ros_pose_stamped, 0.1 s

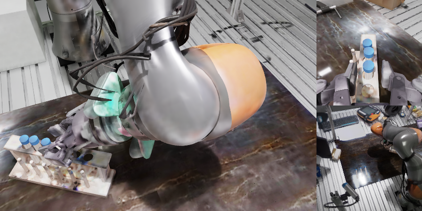R 470 -155 117, -48 -66 -57, -81 59 -1, 38. Camera 866 -88 607, -60 27 -75, 41 91 0
pose: {position: {x: 0.4703, y: -0.1546, z: 0.1167}, orientation: {x: 0.400, y: -0.792, z: 0.211, w: 0.410}}
gripper: {position: 0.0385}

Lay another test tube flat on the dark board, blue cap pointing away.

pose: {position: {x: 0.4644, y: -0.1632, z: 0.1095}, orientation: {x: 0.399, y: -0.792, z: 0.211, w: 0.411}}
gripper: {position: 0.0382}
